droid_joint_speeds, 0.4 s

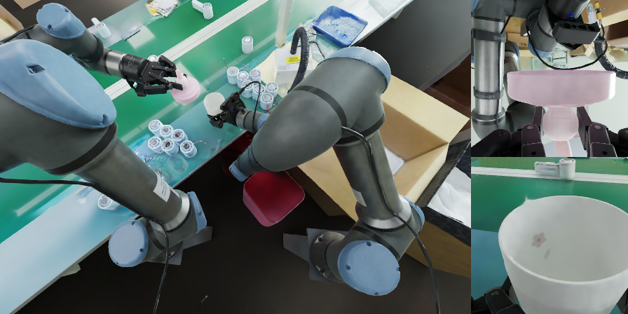R joints -41 -137 -116 48 96 -4, 538 161 62, 50 75 -43, 83 -55 0, 82. L joints -57 -108 -92 -146 44 -11, 470 217 304, -17 -97 -16, 99 -17 0, 34. Camera 67 -17 751, 34 10 -93, 8 -99 -7

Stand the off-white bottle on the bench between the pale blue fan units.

[0.00, 0.00, 0.00, 0.00, 0.00, 0.00, 0.52, -0.18, -0.24, 0.00, 0.28, -0.17, -0.07, 1.00]
